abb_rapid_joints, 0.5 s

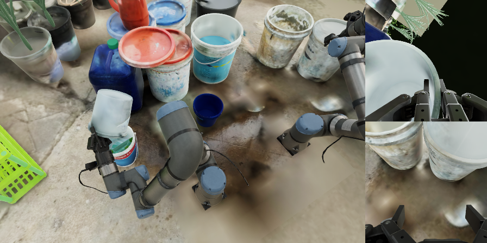R joints -114 -53 -112 -77 83 15, 240 -590 436, 37 -30 -88, -65 -76 -2, 87. L joints -9 -107 -132 -39 -24 -29, 440 680 352, 91 -9 41, -27 62 74, 15. Camera -205 583 1249, 46 -26 -85, -50 -87 0
T_ROB_R: MoveAbsJ [-113.6,-53.3,-111.7,-77.3,82.9,15.0], vmax, fine, tool0;
T_ROB_R: g_MoveTo 87.1;
T_ROB_L: MoveAbsJ [-9.0,-106.6,-131.8,-39.4,-24.3,-28.6], vmax, fine, tool0;
T_ROB_L: g_MoveTo 14.7;

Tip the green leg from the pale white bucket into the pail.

T_ROB_L: MoveAbsJ [-8.9,-110.3,-132.4,-39.2,-28.8,-29.7], vmax, fine, tool0;
T_ROB_L: g_MoveTo 0.2;
